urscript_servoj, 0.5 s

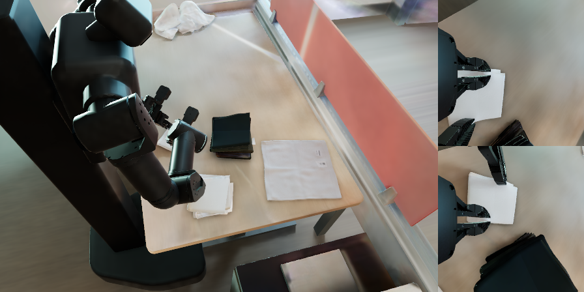R joints -20 -11 76 -93 -57 51 -40, 189 145 25, 21 37 -90, 77 -64 -9, 10. L joints 48 28 -19 -117 64 -5 55, 118 275 25, 32 27 -91, 71 -70 5, 9. Camera 116 -663 1122, 15 57 -81, 97 -25 0
servoj([-0.3469, -0.1946, 1.3282, -1.6269, -1.0036, 0.8876, -0.6954]) # right
rq_move(230) # right
servoj([0.8341, 0.4934, -0.3334, -2.0380, 1.1213, -0.0875, 0.9628]) # left
rq_move(232) # left

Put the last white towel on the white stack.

servoj([-0.3200, -0.1990, 1.1920, -1.8762, -1.2520, 1.1130, -0.9847]) # right
rq_move(255) # right
servoj([0.9710, 0.5917, -0.2830, -2.3603, 1.1452, -0.0544, 1.1426]) # left
rq_move(255) # left
